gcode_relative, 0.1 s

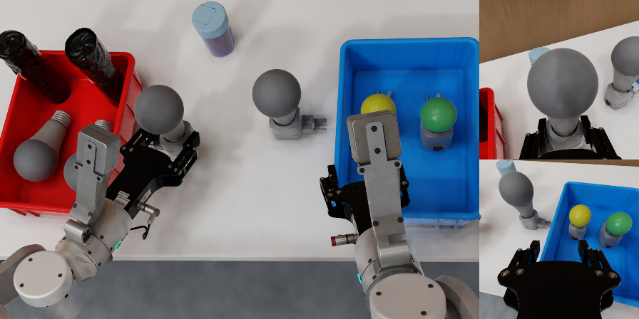R 562 -184 112, 78 17 -61, 18 -98 -5, 54. L 637 57 69, 85 -40 -33, -42 -91 1, 46. Camera 290 -214 870, 35 21 -91, 4 -98 -21

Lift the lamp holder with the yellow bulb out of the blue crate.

T1 G91 G1 X5.7 Y-7.6 Z-6.1 A-0.9 B1.0 C0.1 S52.7
T2 G91 G1 X1.3 Y0.9 Z-7.8 A-0.1 B0.0 C0.1 S0.0
